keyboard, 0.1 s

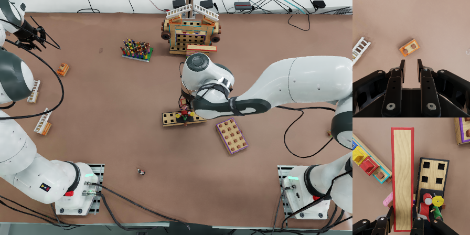R 48 923 401, -3 100 7, 21 7 -98, 31. L -643 834 639, 0 100 8, 77 -5 63, 23. Camera 1044, -1 95 33, 100 1 0

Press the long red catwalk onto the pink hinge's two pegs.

R> x31
